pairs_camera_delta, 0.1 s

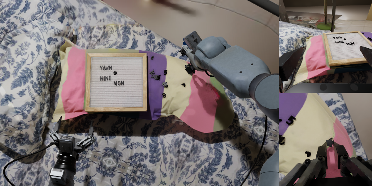R 194 -88 1395, -6 11 99, 82 -56 11, 15. L -207 82 1243, 11 -84 52, 99 10 -5, 101. Camera 1365, 0 -32 -95

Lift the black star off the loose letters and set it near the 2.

R: position x=-7 y=+10 z=-2 rotation rx=+2.0 ry=-0.4 rz=+3.0 grip=-3
